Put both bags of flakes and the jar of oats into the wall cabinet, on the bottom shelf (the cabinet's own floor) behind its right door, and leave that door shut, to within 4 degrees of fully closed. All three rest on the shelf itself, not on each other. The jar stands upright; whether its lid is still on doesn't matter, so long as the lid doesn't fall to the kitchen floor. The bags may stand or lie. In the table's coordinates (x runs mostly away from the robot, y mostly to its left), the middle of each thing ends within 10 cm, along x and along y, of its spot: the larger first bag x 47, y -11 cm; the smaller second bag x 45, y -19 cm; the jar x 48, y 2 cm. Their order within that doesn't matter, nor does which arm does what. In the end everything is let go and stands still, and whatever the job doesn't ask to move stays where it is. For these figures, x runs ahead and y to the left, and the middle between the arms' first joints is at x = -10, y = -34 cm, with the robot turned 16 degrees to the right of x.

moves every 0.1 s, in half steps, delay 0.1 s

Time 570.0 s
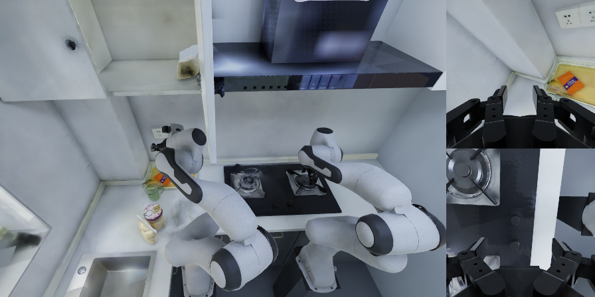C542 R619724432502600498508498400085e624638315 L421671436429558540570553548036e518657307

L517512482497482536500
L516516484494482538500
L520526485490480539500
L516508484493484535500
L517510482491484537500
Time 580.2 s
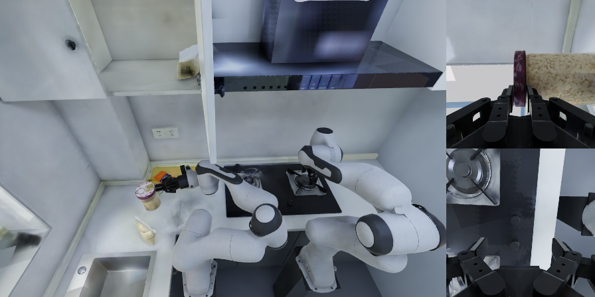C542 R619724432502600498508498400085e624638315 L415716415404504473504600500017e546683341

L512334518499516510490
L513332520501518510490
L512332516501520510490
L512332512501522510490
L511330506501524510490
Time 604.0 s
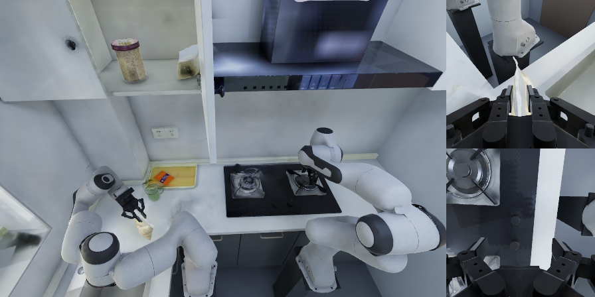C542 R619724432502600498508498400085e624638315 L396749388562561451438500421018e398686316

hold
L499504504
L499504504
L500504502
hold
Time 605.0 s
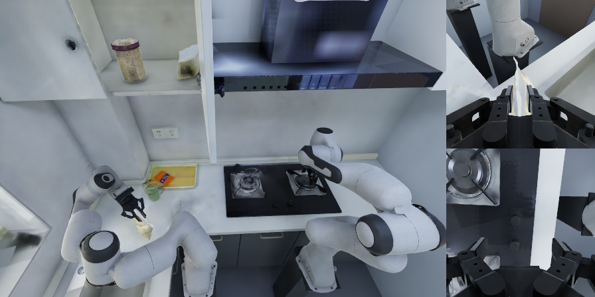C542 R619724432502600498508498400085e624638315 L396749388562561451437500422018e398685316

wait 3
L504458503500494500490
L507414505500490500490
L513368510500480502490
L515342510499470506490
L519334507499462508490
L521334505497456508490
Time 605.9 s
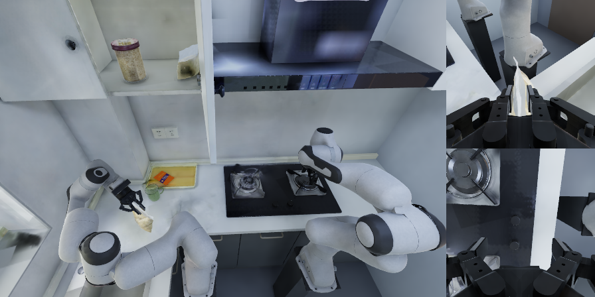C542 R619724432502600498508498400085e624638315 L398732391568560458445504417018e400682315

L523340505495452509490
L525344508493448509490
L528348514491446509490
L529350522493442509490
L528352528493440509490
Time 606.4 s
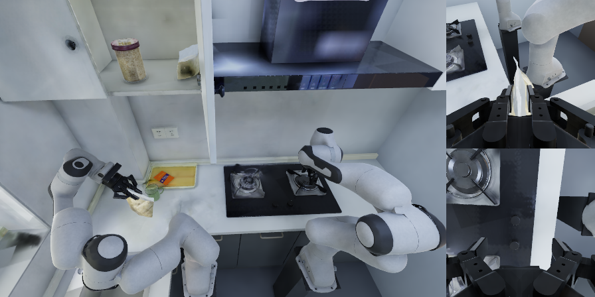C542 R619724432502600498508498400085e624638315 L403700393577561479471504404018e410671308

L526354530493438509490
L524356532491438509490
L523358536491438507490
L521358539491436507490
L516358543491436507490
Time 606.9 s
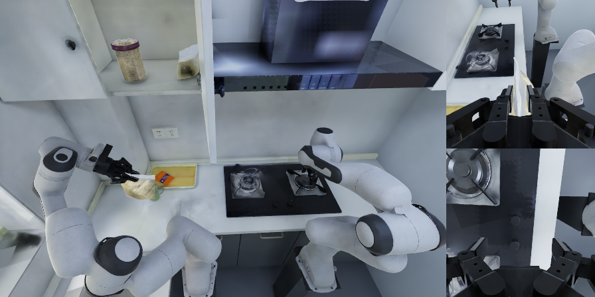C542 R619724432502600498508498400085e624638315 L408670396579561506505503400018e422661303

L512358544491436507490
L509358546491436505490
L507356548492436503490
L505356547492436501490
L506354543492434501490
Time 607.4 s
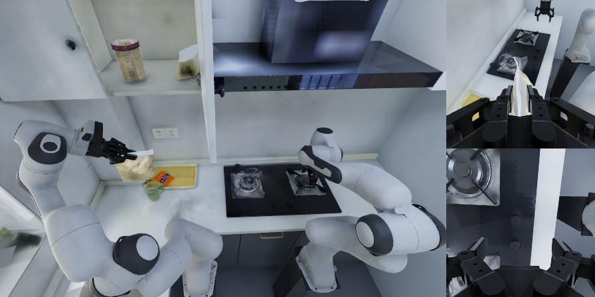C542 R619724432502600498508498400085e624638315 L412640401571562533540503408018e434653301

L506352539492434499490
L511352532494434497490
L516352529497434495490
L519354523501434494490
L523354520503434492490
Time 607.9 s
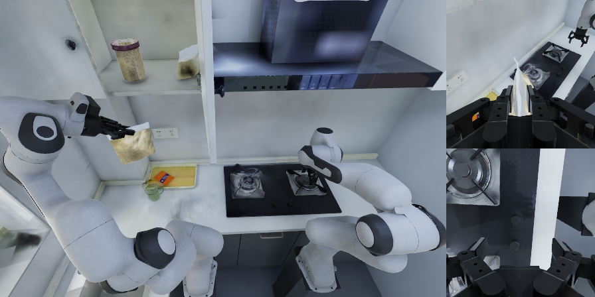C542 R619724432502600498508498400085e624638315 L417611402556561556569502428018e445647302

L526356518505434493490e587458529
L528356516505434491490e584458535
L527356520505434491490
L527354524507434491490
L526352532509436493490
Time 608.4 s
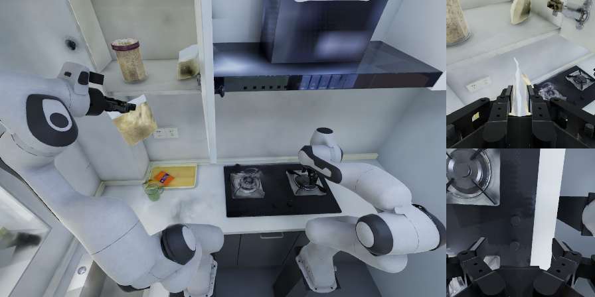C542 R619724432502600498508498400085e624638315 L427583399535555576590502457018e457642304

L524350540511436494490
L519354561511438496490
L514360581511438496490
L497392607508448499490
L482422623506456501490
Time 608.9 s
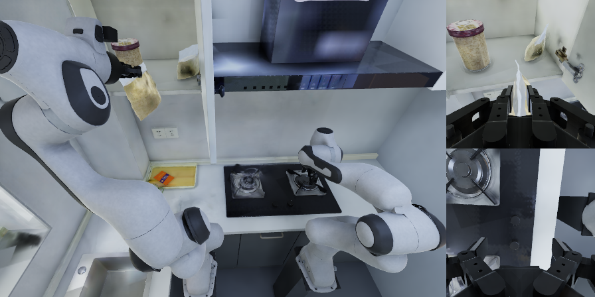C542 R619724432502600498508498400085e624638315 L438556401513547588599500486018e466636314

L470448621504466501490
L462468622502472500490
L460480620500476500490
L461488601500480500490
L463494604500482500490
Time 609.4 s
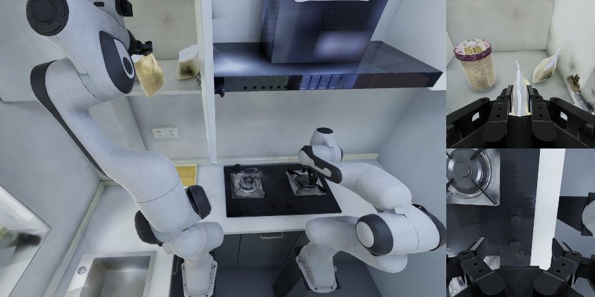C542 R619724432502600498508498400085e624638315 L440549419504545589600500496018e466631329

L466498608502484500490
L469496588502484500490
L470502593500484500490
L470506597500486500490
L469508605500486500490
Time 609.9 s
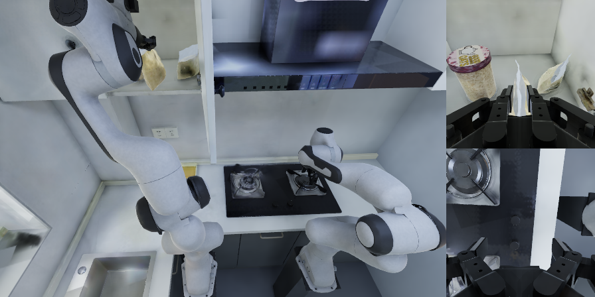C542 R619724432502600498508498400085e624638315 L438550432502546589600500497018e465630338

L468512608498486500490
L470514607498486500490
L473514603498486500490
L474512597498486500490
L474514591498488500490
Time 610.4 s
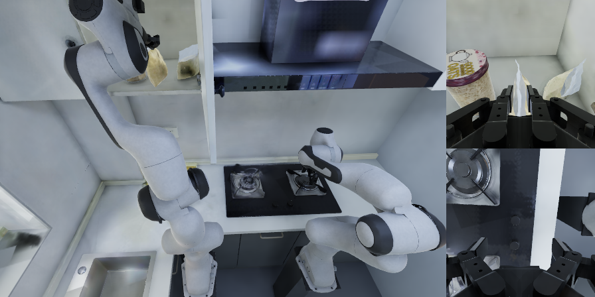C542 R619724432502600498508498400085e624638315 L437554447501549587600500498018e464630346

L475516585498488500490
L474518579498488500490
L475512563500488498490
L474512555500488498490
L473512549500488500490
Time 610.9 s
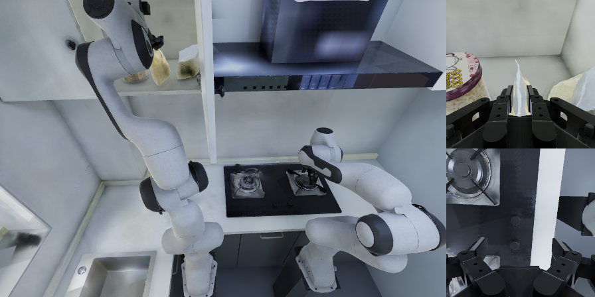C542 R619724432502600498508498400085e624638315 L437557457501552586600500499018e463630353

L473514545500488500490
L474512543500488500490
L474516541500488500490
L472520540500488500490
L472524538500488500490
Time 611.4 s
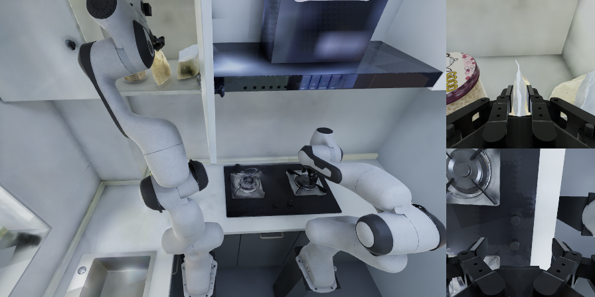C542 R619724432502600498508498400085e624638315 L437559459501553585600500498018e463630354

L472528536498488500490
L475526531498488498490
L478522525498490498490
L479516519500490498490
L477514517500490500490
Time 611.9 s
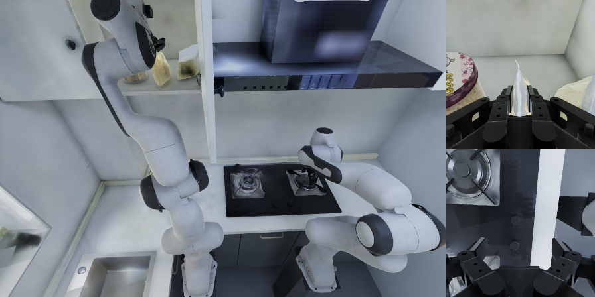C542 R619724432502600498508498400085e624638315 L437561462501553585600500499018e463630354

L477514517500490500490
L477514517500490500490
L482514515500492498490
L488514510
L493512505
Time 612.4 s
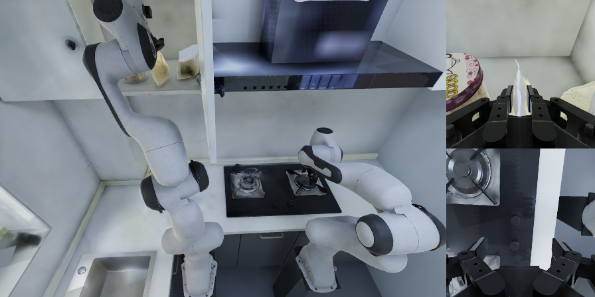C542 R619724432502600498508498400085e624638315 L435561464497552585600500503018e464630353

L496510501
L498506500
L500504500
L500504500
L500504500
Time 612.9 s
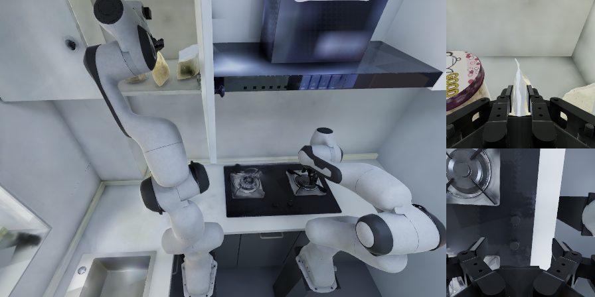C542 R619724432502600498508498400085e624638315 L434562464497552585600500504018e464630352

L500504500
L500504500498500500537
L500504498498500500537
L500502498498500500537
L500500498498500500526
L501490468500500500513
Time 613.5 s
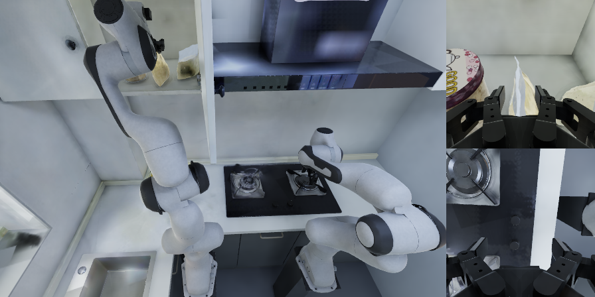C542 R619724432502600498508498400085e624638315 L434563464497554584600500504048e464630351

L501480439
L499478437
L499480421
L497484413
L498490407
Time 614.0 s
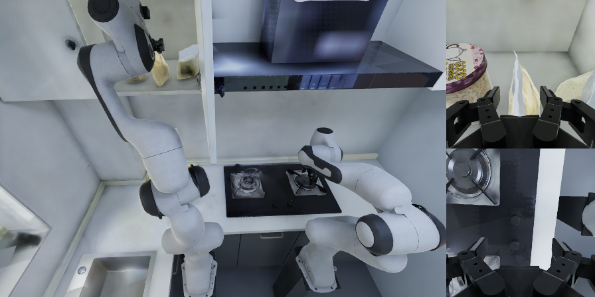C542 R619724432502600498508498400085e624638315 L435560455497554584600500504055e465630347

L497494423
L497498421
L498500417502500500500
L499502411
L501502425
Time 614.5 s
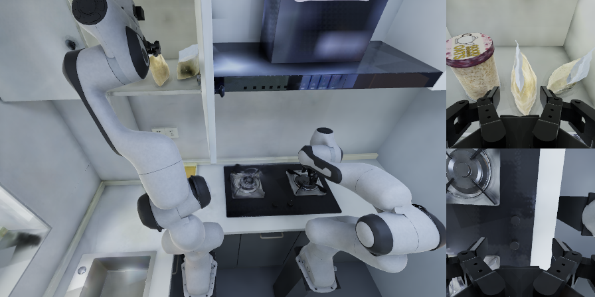C542 R619724432502600498508498400085e624638315 L435558439497553585600500504055e466630337

L508498420506500501500
L512492419510498499500
L517488414514498500500
L514488429512496500500
L518482430518496501500
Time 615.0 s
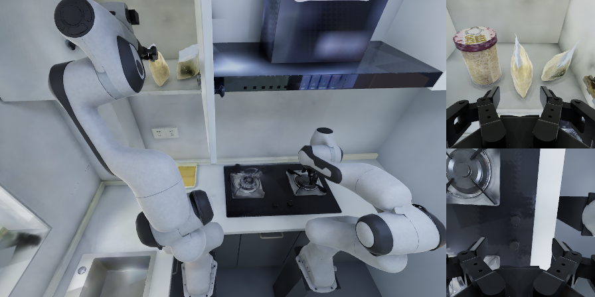C542 R619724432502600498508498400085e624638315 L437557424497550587600499504055e468632325

L522472432522494499500
L525466429527494498500
L521474440520494499500
L521470436522494499500
L523464437525494498500
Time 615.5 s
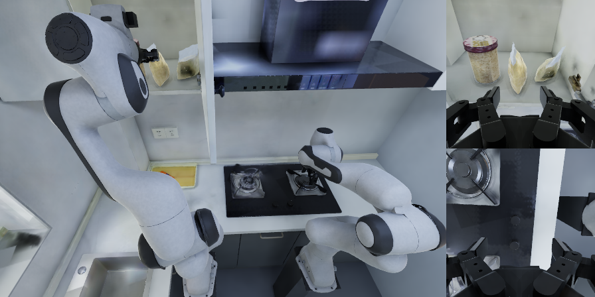C542 R619724432502600498508498400085e624638315 L442552410496539592600497506055e472637312

L526456431529494498500
L522464445525496498500
L521462438523496497500
L520460434525498498500
L521452428527498498500
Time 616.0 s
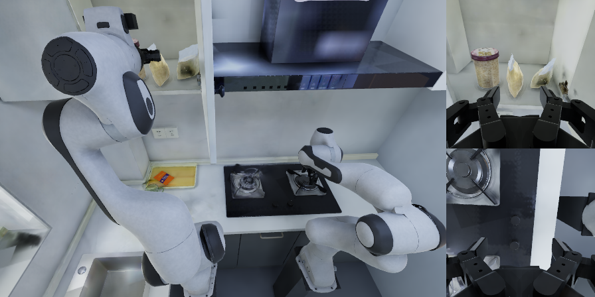C542 R619724432502600498508498400085e624638315 L446545398493527596600496508055e476641304

L517460442523500497500
L521464436521500497460
L524464433523500497460
L529460423525498498460
L527468437520500499463
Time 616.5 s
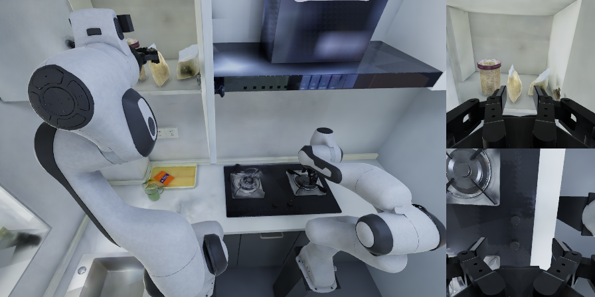C542 R619724432502600498508498400085e624638315 L449539385491515598599495509029e478645298

L534472434520498499479
L538472431522498499488
L545472426524496500500
L539478439520498501500
L543480438520498501500
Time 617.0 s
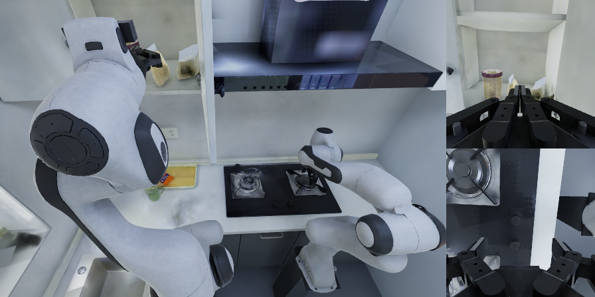C542 R619724432502600498508498400085e624638315 L455534371488504599599495512001e482650293

L548480436522496501499
L555478429524496502499
L547482442520496501499
L551484441522496503499
L553484439524494503499
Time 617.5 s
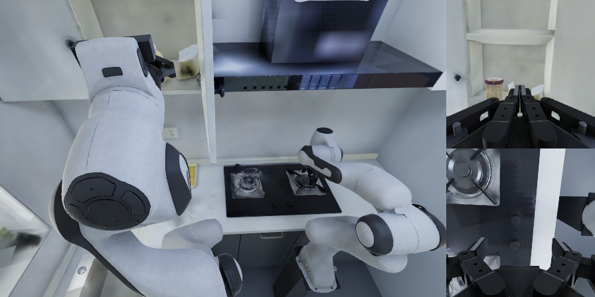C542 R619724432502600498508498400085e624638315 L462532358483493598599496517001e488656288

L560482434526494504499
L550486447520496503499
L555488443522494503499
L557484442523494505499
L564482437525492506499
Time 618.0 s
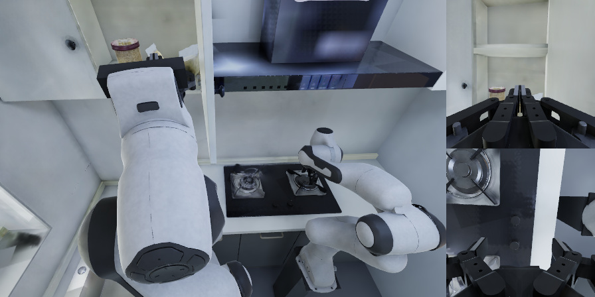C542 R619724432502600498508498400085e624638315 L471530346478482596597497522001e494662285

L554486449519494505499
L560488450519492505499
L564486449521492505499
L571482446525490508499
L554486459519494505499
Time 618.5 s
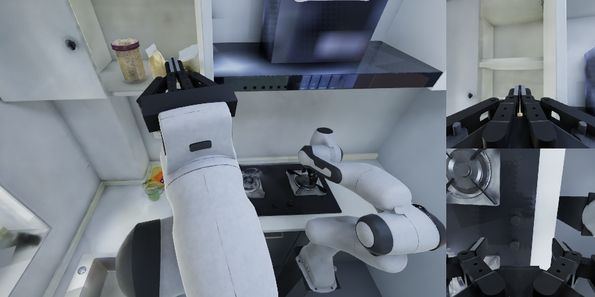C542 R619724432502600498508498400085e624638315 L482528335472470591596499529001e502668284

L560488464519492505499
L568486465519490507499
L569484470519490507499
L579486483519486507499
L588486495519484507499
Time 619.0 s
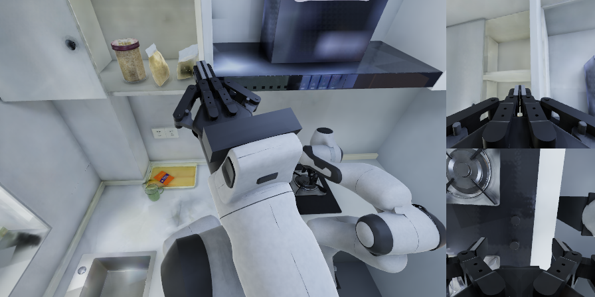C542 R619724432502600498508498400085e624638315 L495527328467460585593500536001e509672285

L568488502515488506499
L557490527512486504499
L546490545510486503499
L531488561506488501499
L520490572504488501499
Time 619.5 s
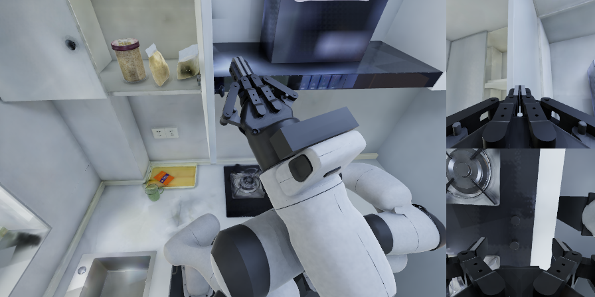C542 R619724432502600498508498400085e624638315 L508527332461454580590501544001e518675291

L506490570504488501499
L495488562504490501499
L492488541504494501499
L489486533504496499499
L490484527504498499499
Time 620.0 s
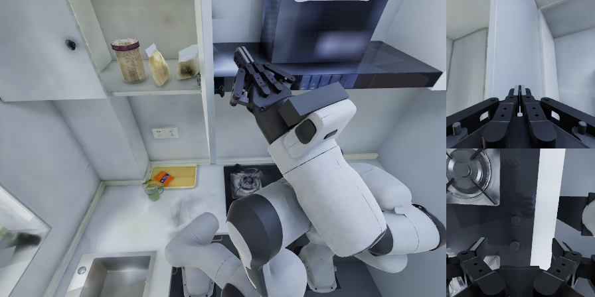C542 R619724432502600498508498400085e624638315 L509527345455454577586501551001e524675296

L490484525504498501499
L493482521
L493482519504498501499
L493480517
L491480517504498501499
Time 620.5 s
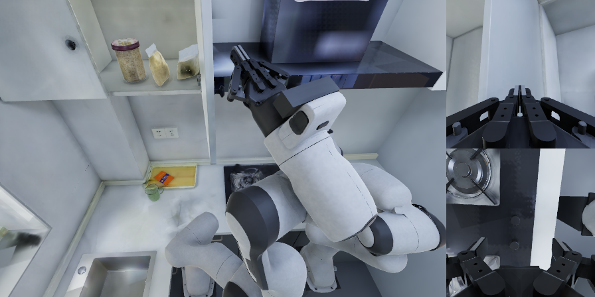C542 R619724432502600498508498400085e624638315 L508528349454455577585501552001e525675297

L491478519
L491478521504498501499
L492476515
L495476509
L495474503
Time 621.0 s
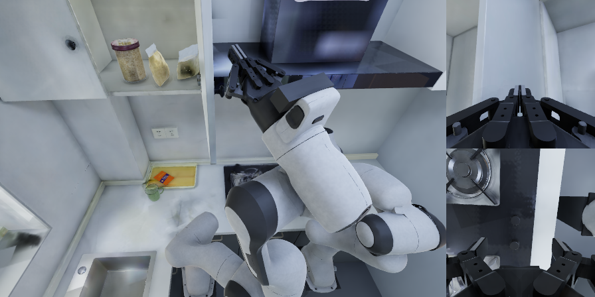C542 R619724432502600498508498400085e624638315 L507528352453456576585501553001e526675298

L498476502
L498476502
L498476502
L497478504
L498482502
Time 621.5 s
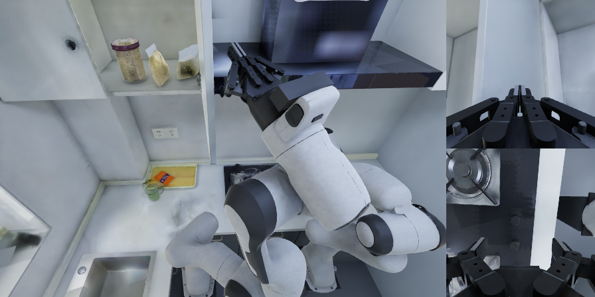C542 R619724432502600498508498400085e624638315 L506527353453455576585501553001e526674298

L500486500
L505490497
L507494495
L505498497
hold
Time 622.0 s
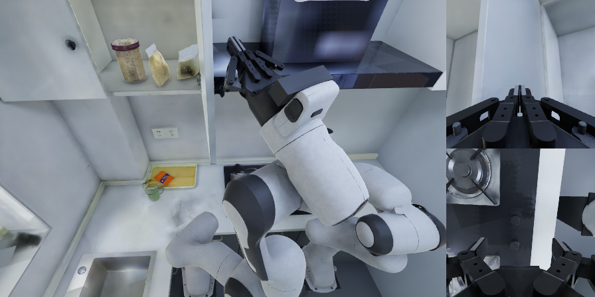C542 R619724432502600498508498400085e624638315 L506525353453454575585500553001e525673299

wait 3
L488504500
L476504497
L456502494
L440504493498504498499
L420506492494508499499
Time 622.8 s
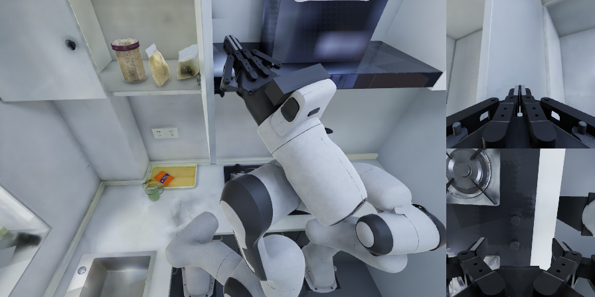C542 R619724432502600498508498400085e624638315 L503524352452454575584499554001e524672299

L410508495492512501499
L420508496492514503499
L413508499492516503499
L411508503493518503499
L410508505493518503499
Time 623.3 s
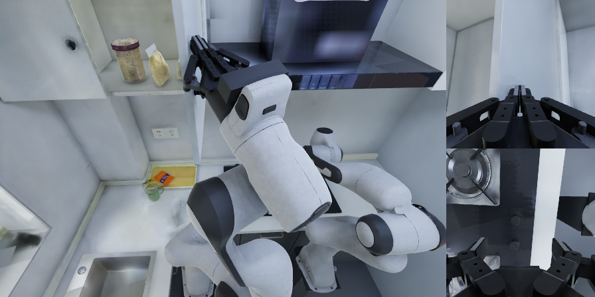C542 R619724432502600498508498400085e624638315 L488524351453459578586498550001e518669295

L405508510493520503499
L405508514493520503499
L406508519493520503499
L407508525493520503499
L409508529493520503499
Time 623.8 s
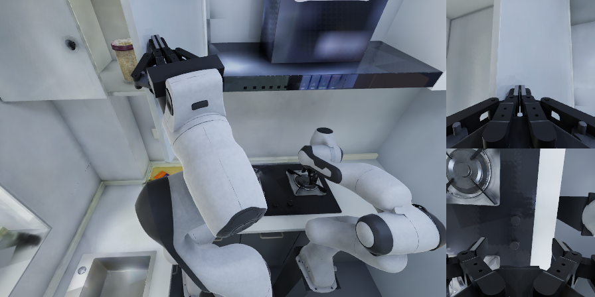C542 R619724432502600498508498400085e624638315 L470524352459463584590498543001e508665290

L412506532495520503499
L414506536495520503499
L415506540495522503499
L415506542495520503499
L418504547495520503499
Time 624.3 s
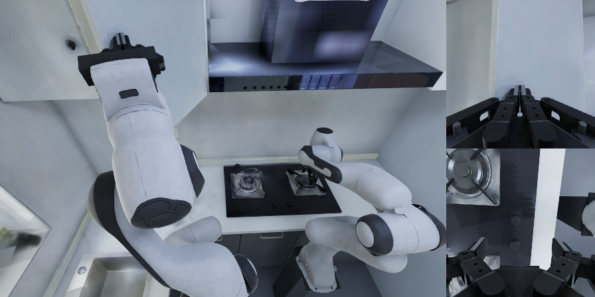C542 R619724432502600498508498400085e624638315 L452525358467468589594498535001e497660288

L420502551495520503499
L422498551495520503499
L425494556495520503499
L427492558495522503499
L430490561495520503499
